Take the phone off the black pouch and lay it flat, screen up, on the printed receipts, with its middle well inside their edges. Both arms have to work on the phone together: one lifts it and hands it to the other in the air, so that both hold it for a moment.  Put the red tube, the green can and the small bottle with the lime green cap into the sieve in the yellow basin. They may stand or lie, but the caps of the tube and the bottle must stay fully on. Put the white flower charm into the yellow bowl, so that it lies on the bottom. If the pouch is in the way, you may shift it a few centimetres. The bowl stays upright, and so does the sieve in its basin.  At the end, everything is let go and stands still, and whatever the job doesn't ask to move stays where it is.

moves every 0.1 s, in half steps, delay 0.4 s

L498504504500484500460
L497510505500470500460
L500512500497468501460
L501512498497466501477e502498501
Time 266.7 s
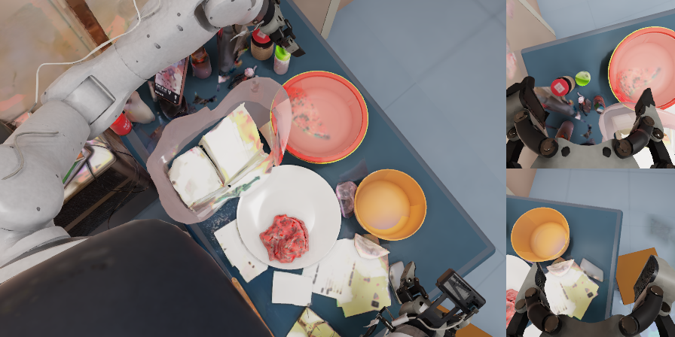C577 R586709241559557557570498429121e495704158 L520705373555581520535499406121e421678320

L502510501500466500489e502494505
L500508504501468503500
L500508504499468502500
L502508501500468500500
L501510503500466500500
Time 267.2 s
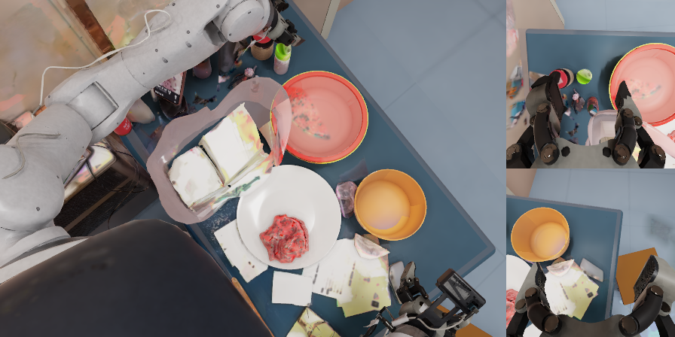C577 R586709241559557557570498429121e495704158 L519707375547582533560498420068e423679319

L502510501499466502500e519488507
L502510501499466502500e522486511
L499508506501468503500
L500508504500466500500
L502508501498466499500
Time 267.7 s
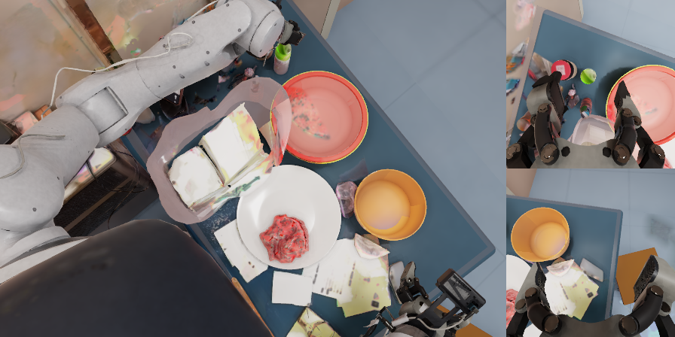C577 R586709241559557557570498429121e495704158 L518710377533582547583498444067e427680318

L502510501497466501500
L502512505499468497500
L504508504501484498500e530514475
L503508495
hold
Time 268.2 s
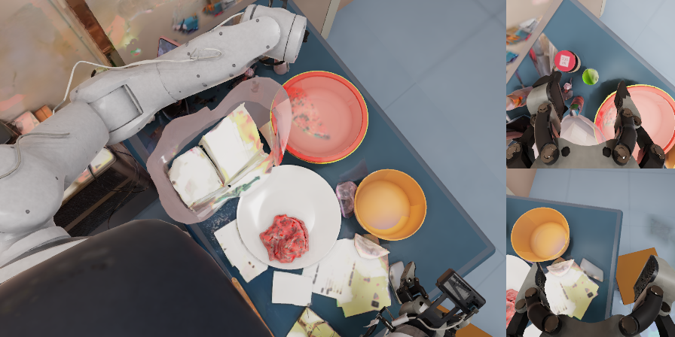C577 R586709241559557557570498429121e495704158 L516712378516583554597498474067e434678318

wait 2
L504514506495486502500
L505528512490472502500
L504540497481470502500
L497540487479474501500e590504422
L495528488484482501500e572500435
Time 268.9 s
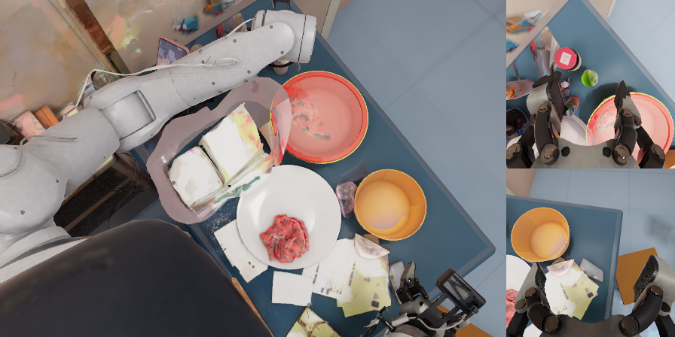C577 R586709241559557557570498429121e495704158 L517714380510582556599498486067e441679314

L505532480486490497500
L499524497494494499500
L500520500496496500500
L503516499496496500500e528494476
L503514499e532492471
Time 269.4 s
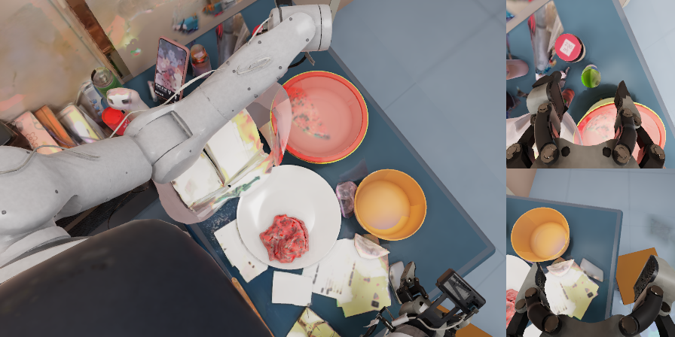C577 R586709241559557557570498429121e495704158 L516722379498588547600499507067e457680301

L506516492495496497500
L502514496
L501510498498498499500
L503506499e519492485
Le518492487
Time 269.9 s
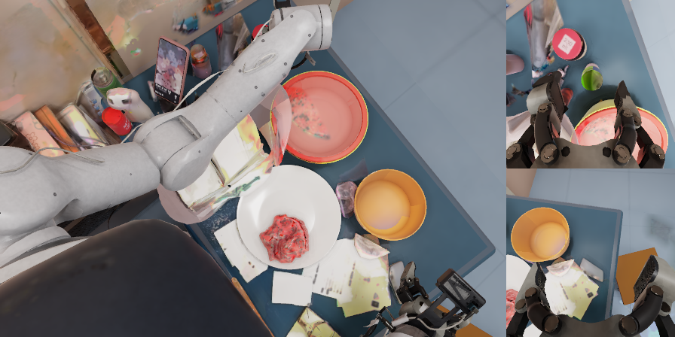C577 R586709241559557557570498429121e495704158 L516727379496590543599499511067e462678298

L505502494
hold
hold
L504524497
L504548497
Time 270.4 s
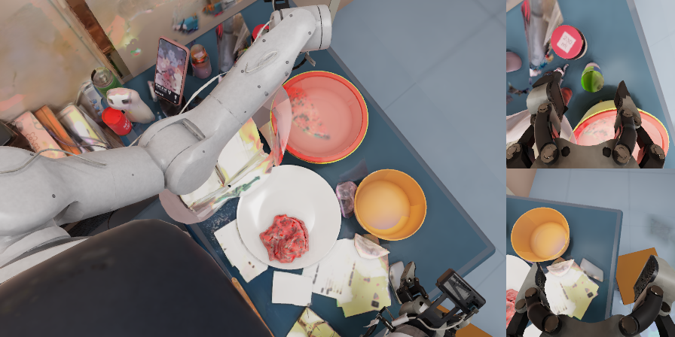C577 R586709241559557557570498429121e495704158 L515729379496591542599499512067e464677296

L501558494
L498550495e514494489
L500538496e517492488
L504522493
L503516499
L502516501
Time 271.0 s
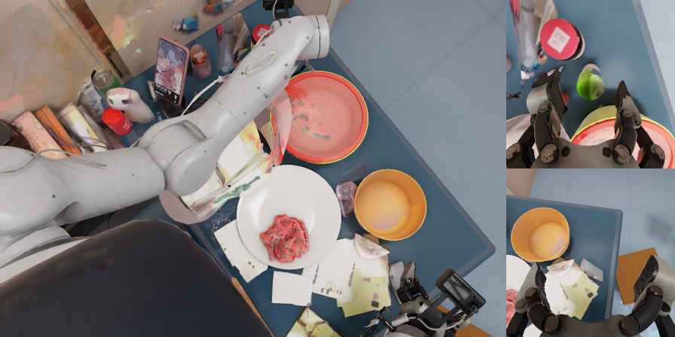C577 R586709241559557557570498429121e495704158 L516737379496590543599499512067e464678295

L500518500
L499516502
L497514501
L497512501e510492498
L499514502e510490498
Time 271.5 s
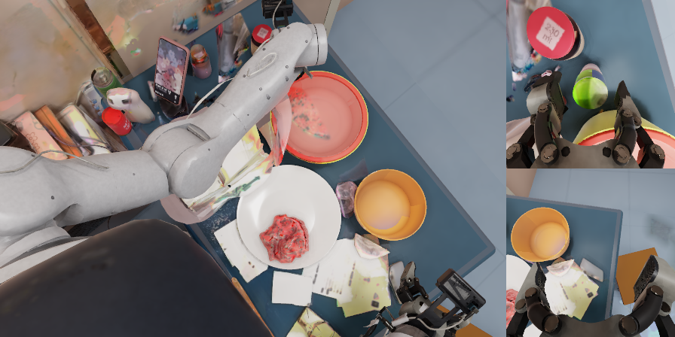C577 R586709241559557557570498429121e495704158 L516743379496591542599498512067e466677294

L504512497
L503504499
hold
hold
hold
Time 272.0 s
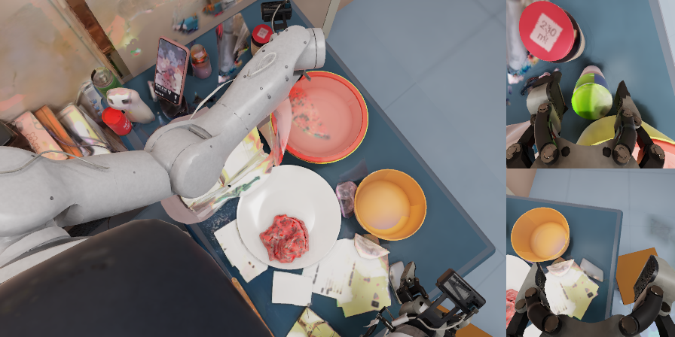C577 R586709241559557557570498429121e495704158 L516746379496590542599499512067e467676293

hold
L500500500500500500460
L500500500500500500460
L500500500500500500460
L500500500500500500460
L500500500500500500460
L500500500500500500460
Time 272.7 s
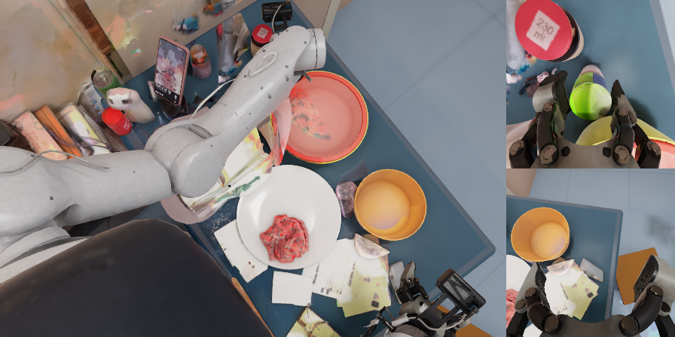C577 R586709241559557557570498429121e495704158 L516747379496591542599499512050e467676293

L502452496500502500490
L505406494500504500490
L523386485503514499490
L533398465503524499490
L538430454503526499490
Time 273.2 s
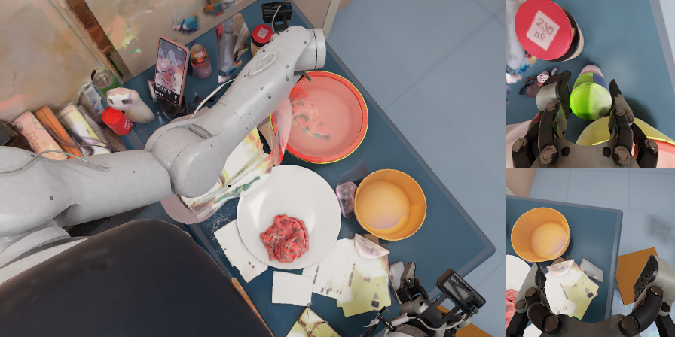C577 R586709241559557557570498429121e495704158 L516746378496591541599499512045e467676293

L537454452503528499490
L538474445500530500490
L541482444500530500490
L545492442500532500490
L545496440501534498490
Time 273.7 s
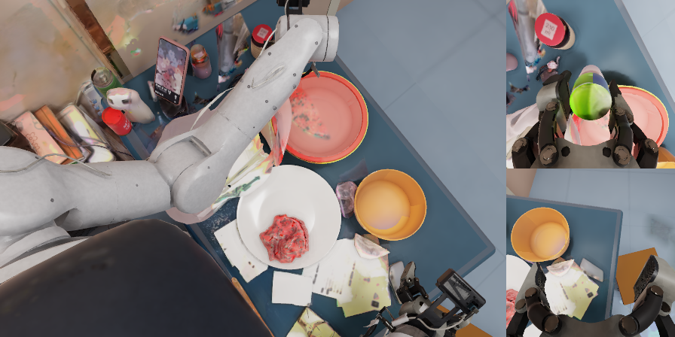C577 R586709241559557557570498429121e495704158 L522723371503591542600499494045e468678287

L543506441501534498490
L542512443500532500490
L524510465500518500490
L520516474500512500490e485514504
L519526476500514500490e479516510
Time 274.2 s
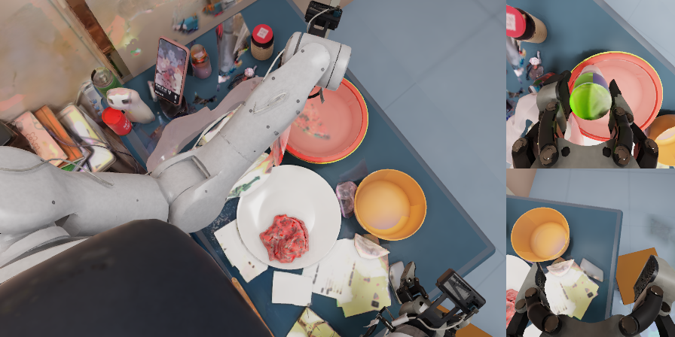C577 R586709241559557557570498429121e495704158 L533721357516591539594499465045e468680280

L514530476502516501490
L506518487502508501490
L504518493
L504520496500502500490
L502522492e483510516
